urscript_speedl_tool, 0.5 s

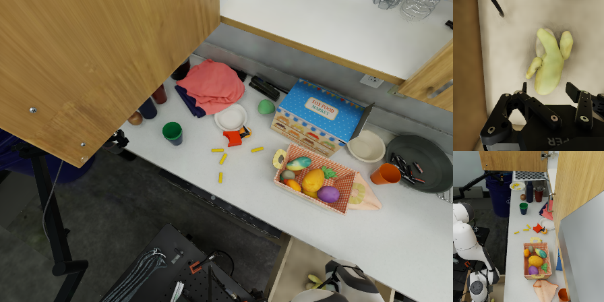R 419 984 -190, 0 100 0, 36 0 93, 78. Camera 1053, 0 92 40, 100 0 0

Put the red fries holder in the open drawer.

speedl(in_tool([0.001, 0.001, 0.000, 0.00, 0.00, 0.00]), a=5)
rq_move(28)
